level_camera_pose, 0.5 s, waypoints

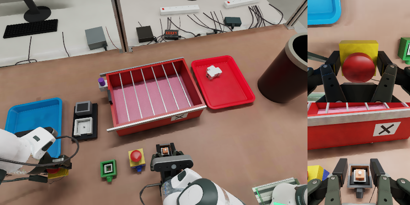R 43 692 171, -10 58 81, 99 1 12, 45. L -363 668 87, -1 100 0, 98 1 19, 63. Camera 790, -1 88 48, 100 1 0
R511673293490558581599501512045 L409667272499600500598501519063

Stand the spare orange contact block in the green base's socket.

R511676293490558581599500512045 L409667272499600500598501519023
